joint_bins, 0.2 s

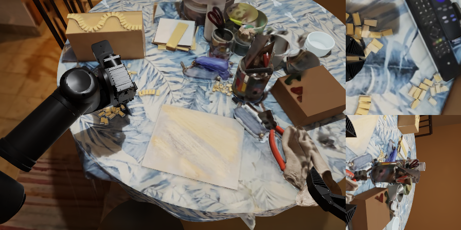R joints 22 -8 -47 -162 -25 63 37, 371 -331 196, 93 25 -26, 26 -97 0, 94. L joints -66 24 -59 -67 127 26 85, 621 175 26, 32 18 -93, 49 -87 1, 6. Camera 153 -14 692, 54 2 -84, 4 -100 0

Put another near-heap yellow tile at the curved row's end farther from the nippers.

128 128 128 128 128 128 128 255 124 129 118 130 133 124 123 11
